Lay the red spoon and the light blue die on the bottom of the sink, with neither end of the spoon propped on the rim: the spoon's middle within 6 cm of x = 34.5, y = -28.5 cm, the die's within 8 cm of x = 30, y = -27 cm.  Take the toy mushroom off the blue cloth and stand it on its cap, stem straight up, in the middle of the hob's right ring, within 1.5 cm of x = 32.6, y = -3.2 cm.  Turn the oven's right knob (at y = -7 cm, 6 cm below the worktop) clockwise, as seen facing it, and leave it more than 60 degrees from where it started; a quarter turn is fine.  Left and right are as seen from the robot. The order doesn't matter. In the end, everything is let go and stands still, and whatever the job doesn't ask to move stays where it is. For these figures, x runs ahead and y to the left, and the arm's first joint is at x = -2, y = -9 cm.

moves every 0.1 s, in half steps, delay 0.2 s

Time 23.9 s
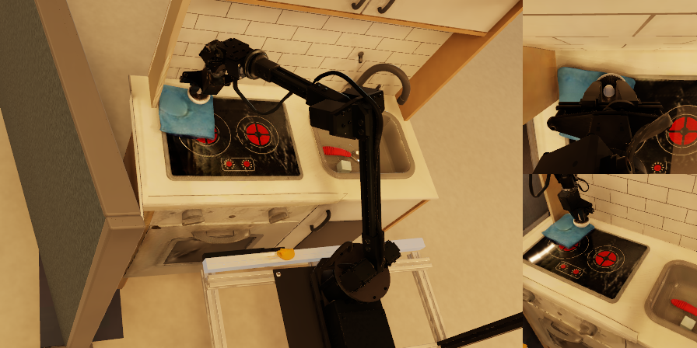C553 R543705415495597524598500521016

R497498500500500500488
R499498499500500500488
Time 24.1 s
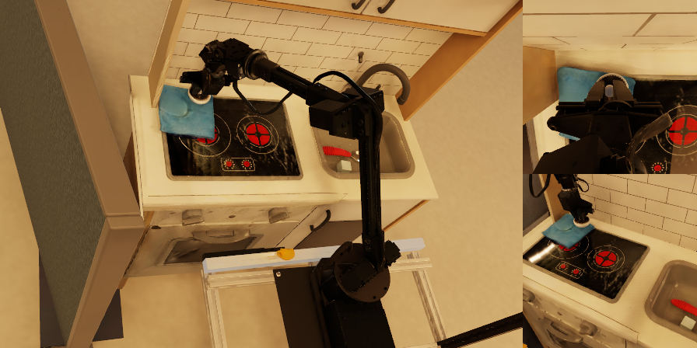C553 R543705415495597524598500521013

R497500497
R498502496
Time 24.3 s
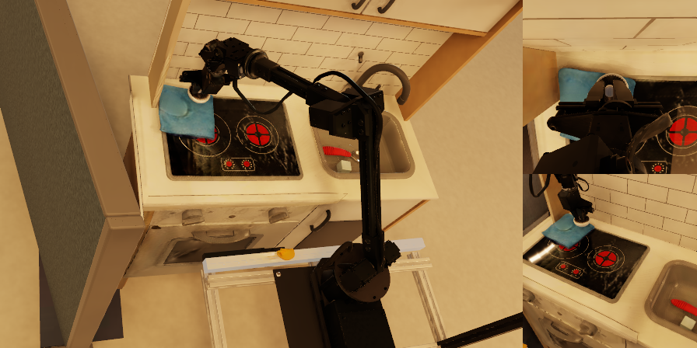C553 R543704416494597524598500521013

R498500496
hold
hold
R497500497
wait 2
R500480497
R503464497
R537460485
R569456473501502501490
